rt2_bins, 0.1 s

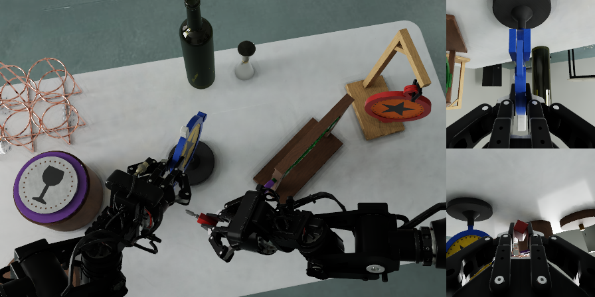R 326 42 112, 32 64 -70, -83 54 12, 20. L 446 93 168, 70 -45 -56, 54 84 -1, 14. Camera 202 34 1011, 29 -4 -96, -14 -99 0

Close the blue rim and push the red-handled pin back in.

0 128 128 128 128 128 128 255 128 128 128 128 128 128 217
